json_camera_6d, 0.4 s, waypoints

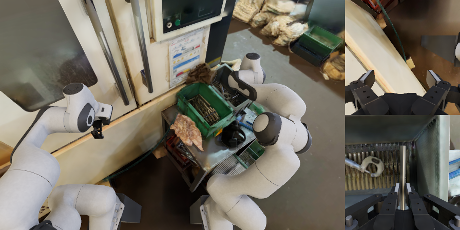R 442 -144 1207, 8 49 87, 52 72 -46, 10. L -353 72 919, 0 51 86, -2 86 -51, 85. Camera 1138, 1 -53 -85
{"right": {"position": [0.442, -0.144, 1.207], "rotation": [0.851, -0.488, 0.196, 0.519, 0.721, -0.460], "gripper": 0.010}, "left": {"position": [-0.353, 0.072, 0.919], "rotation": [1.000, 0.013, -0.010, -0.016, 0.859, -0.512], "gripper": 0.085}}

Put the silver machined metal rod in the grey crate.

{"right": {"position": [0.440, -0.133, 1.278], "rotation": [0.894, -0.420, 0.155, 0.438, 0.748, -0.499], "gripper": 0.000}, "left": {"position": [-0.353, 0.072, 0.919], "rotation": [1.000, 0.013, -0.010, -0.016, 0.859, -0.512], "gripper": 0.085}}
